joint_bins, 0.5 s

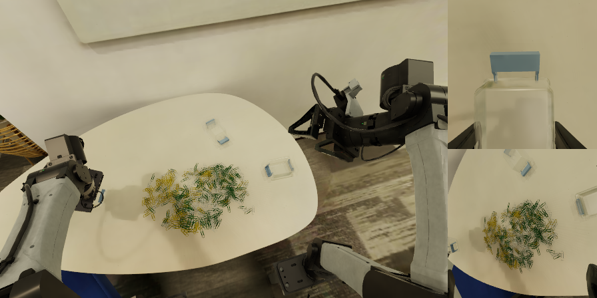R joints -27 69 85 -86 -39 7, 241 -232 295, 53 45 -72, -24 -73 -63, 98. L joints 9 87 64 -44 -18 -57, 334 334 117, 31 36 -88, 91 -38 17, 52. Camera 12 27 701, 52 -14 -84, -27 -96 0

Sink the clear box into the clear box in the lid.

163 142 121 151 100 147 255 130 97 111 141 168 125 119
